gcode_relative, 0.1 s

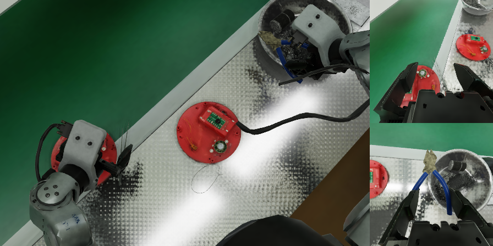R 238 -373 79, 57 1 -82, 8 -100 4, 56. L 356 -9 72, 30 -75 -59, -93 -36 -2, 74. Camera 126 24 729, 23 -22 -95, -68 -73 0

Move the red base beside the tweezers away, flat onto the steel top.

T1 G91 G1 X0.4 Y-4.8 Z-0.9 A0.1 B-0.1 C-1.8 S14.5
T2 G91 G1 X3.7 Y4.1 Z-0.9 A0.3 B0.3 C1.3 S74.6
